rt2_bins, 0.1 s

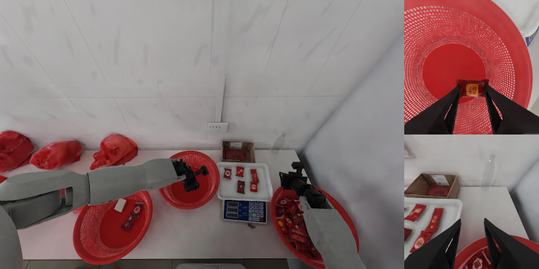R 528 -367 182, 82 0 -57, 0 -100 0, 45. L 497 107 117, 8 -27 -96, -93 -38 2, 47. Base. Camera 159 61 912, 66 0 -75, 0 -100 0

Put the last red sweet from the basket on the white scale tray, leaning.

0 128 128 128 128 128 128 126 122 120 130 121 127 119 139 128 128 128
